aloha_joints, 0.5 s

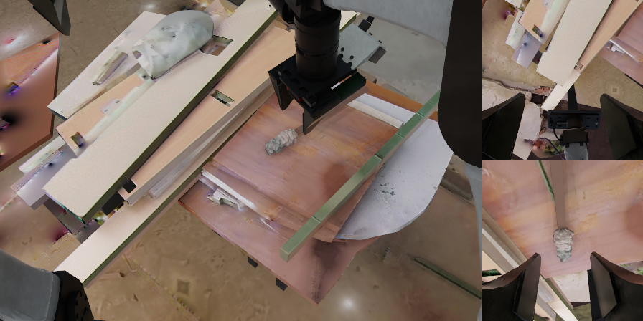R joints 32 124 106 -67 10 83, 370 -17 69, 17 -9 -98, -78 -62 -7, 58. L joints 10 85 111 -88 4 9, 270 292 307, 48 1 -88, 0 -100 -1, 87. Camera -79 5 551, 58 10 -81, 11 -99 -5
[0.180, 1.477, 1.939, -1.539, 0.075, 0.162, 1.00, 0.550, 2.156, 1.850, -1.166, 0.168, 1.443, 0.66]

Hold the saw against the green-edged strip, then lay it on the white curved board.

[0.180, 1.477, 1.939, -1.539, 0.075, 0.162, 1.00, 0.563, 2.186, 1.873, -1.170, 0.163, 1.463, 0.66]
